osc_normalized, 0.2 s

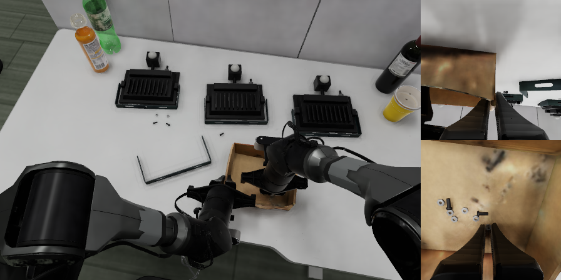R 252 -124 16, 1 0 -100, 8 -100 0, 6. L 240 -20 50, 73 -4 -68, -2 100 -8, 6. Camera 13 -28 705, 45 9 -89, 19 -98 0

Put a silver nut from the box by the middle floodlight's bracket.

[-0.006, 0.000, 0.089, -0.003, -0.004, 0.001, 1.00, 0.000, 0.000, 0.000, 0.000, 0.000, 0.000, 0.93]
